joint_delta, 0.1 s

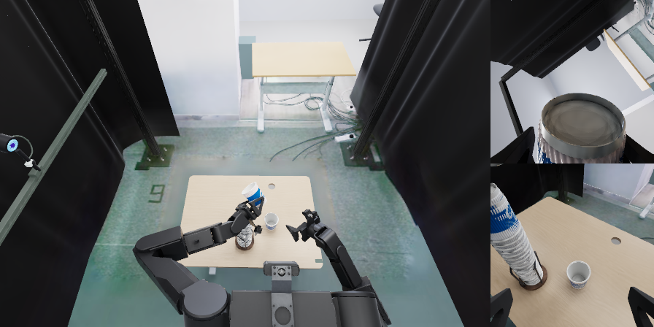R joints -8 27 16 -119 -37 9 54, 404 -121 359, 68 57 -45, 63 -77 -2, 99. L joints 54 -44 -78 117 -61 -18 -26, 458 49 445, 78 -63 0, 38 47 -79, 64. Camera -110 75 1416, 62 3 -78, 1 -100 -2

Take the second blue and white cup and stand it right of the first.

R476502492470489486534501 L509552468491449454483498
